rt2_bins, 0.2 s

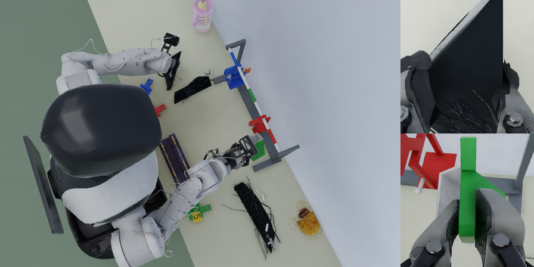R 463 -104 291, 89 16 -42, 13 -99 -11, 11. L 360 479 60, 36 36 -86, 70 -72 -1, 43. Camera 193 -221 1330, 11 23 -97, 92 -40 1

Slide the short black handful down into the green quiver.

0 126 129 115 143 133 151 255 124 123 136 147 108 128 174
